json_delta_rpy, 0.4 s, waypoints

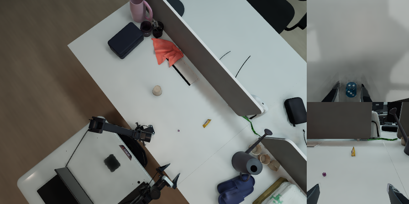R 246 -288 156, 100 9 -4, 9 -100 -4, 88. L 226 30 17, 11 -4 -99, -36 -93 0, 27. Camera 313 4 1383, 9 11 -99, 77 -64 0

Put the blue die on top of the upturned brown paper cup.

{"right": {"position": {"x": 0.0, "y": 0.0, "z": 0.1}}, "left": {"position": {"x": -0.1, "y": 0.2, "z": -0.1}, "grip": 0.03}}
